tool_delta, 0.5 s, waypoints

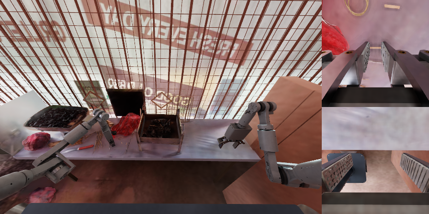R 425 614 374, 0 100 0, 100 0 -1, 81. L -378 732 475, 0 100 0, 57 0 -82, 20. Base. Camera 747, 0 61 79, 100 0 0

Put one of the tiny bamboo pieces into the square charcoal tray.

L502507441500501498498
